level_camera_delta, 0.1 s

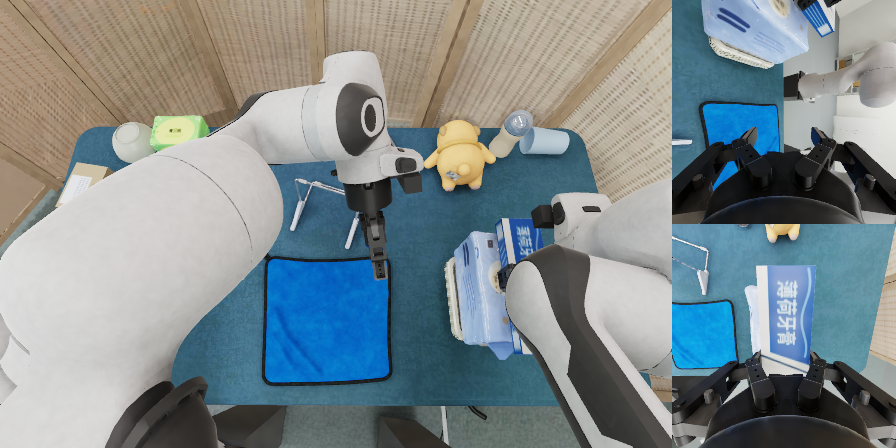R 321 605 120, 1 100 0, 100 -1 -1, 61. L 73 612 161, 16 68 -72, -1 -73 -69, 85. Camera 849, 0 94 35, 100 0 0

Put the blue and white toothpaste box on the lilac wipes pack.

R487504501500499501460 L500500500500500500501
